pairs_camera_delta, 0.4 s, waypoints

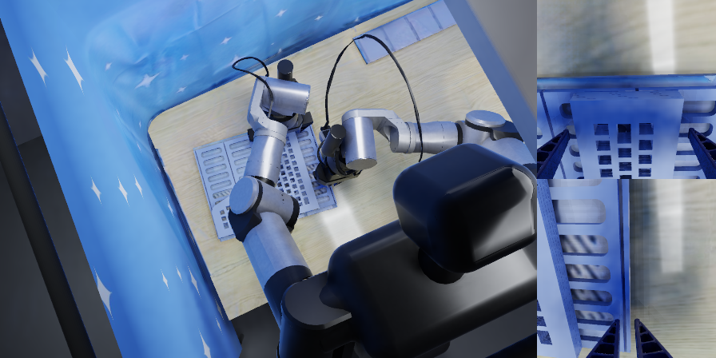R 169 12 1364, -12 29 95, 95 -25 20, 15. L 32 -118 1387, 1 19 98, 96 -28 4, 103. Camera 1373, 0 -19 -98

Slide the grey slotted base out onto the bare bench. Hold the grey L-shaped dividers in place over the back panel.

R: position x=+1 y=+0 z=+10 rotation rx=+0.2 ry=+0.2 rz=+0.0 grip=-1 | L: position x=-1 y=+2 z=+9 rotation rx=+0.0 ry=-0.1 rz=+0.1
